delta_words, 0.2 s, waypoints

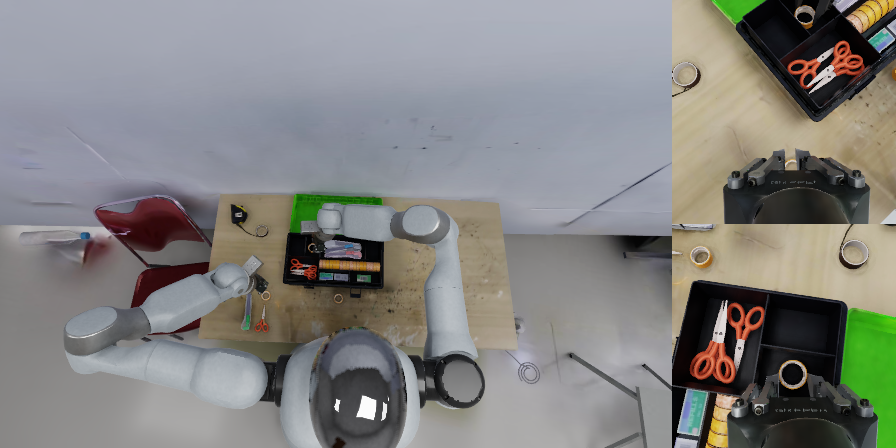R -80 1383 417, -25 97 -2, -10 -1 100, 33. L -247 1345 276, 18 97 19, 75 0 -67, 14. Camera 1465, 0 94 35, 100 0 0

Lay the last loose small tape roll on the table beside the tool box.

R left 1 up 13 near 1 close 33 L open 1
